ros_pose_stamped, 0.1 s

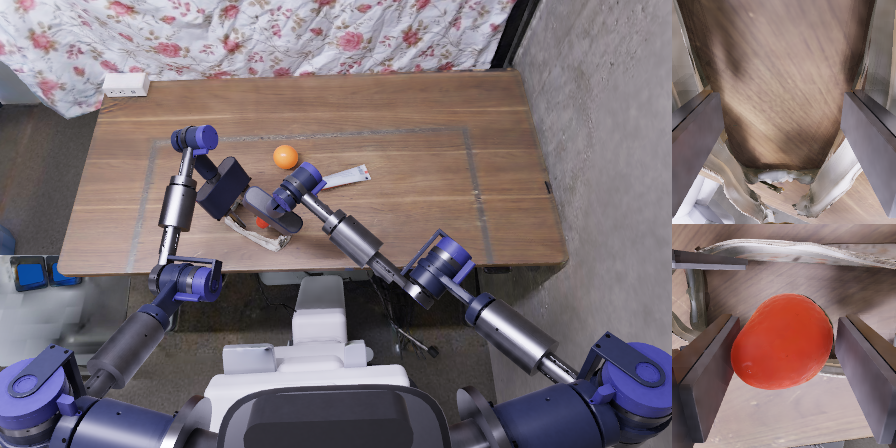R 557 189 95, 32 29 -90, -47 -78 -42, 42. L 598 251 41, -22 -36 -91, 85 -53 0, 54. Camera -32 -17 1239, 44 1 -90, -3 -100 -2
right_pose: {position: {x: 0.5566, y: 0.1894, z: 0.0948}, orientation: {x: -0.936, y: 0.274, z: -0.114, w: 0.191}}
right_gripper: {position: 0.0424}
left_pose: {position: {x: 0.5979, y: 0.2509, z: 0.0413}, orientation: {x: 0.853, y: 0.475, z: -0.189, w: 0.108}}
left_gripper: {position: 0.0537}

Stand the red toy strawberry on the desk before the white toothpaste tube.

right_pose: {position: {x: 0.5565, y: 0.1881, z: 0.1212}, orientation: {x: -0.935, y: 0.277, z: -0.115, w: 0.190}}
right_gripper: {position: 0.0351}
left_pose: {position: {x: 0.5979, y: 0.2508, z: 0.0413}, orientation: {x: 0.853, y: 0.474, z: -0.190, w: 0.107}}
